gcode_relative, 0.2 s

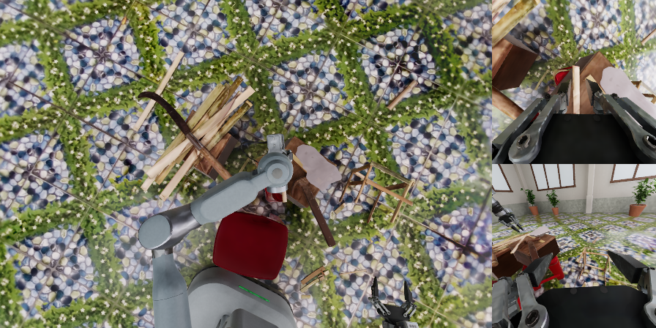R 419 -316 542, 92 29 -28, 30 -95 0, 101. L 664 193 443, 33 -7 -94, 49 -84 24, 28. Camera 509 282 1317, 6 2 -100, 44 -90 1

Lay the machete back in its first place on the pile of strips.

T2 G91 G1 X-3.1 Y11.9 Z-2.5 A0.4 B-0.3 C1.3 S55.2
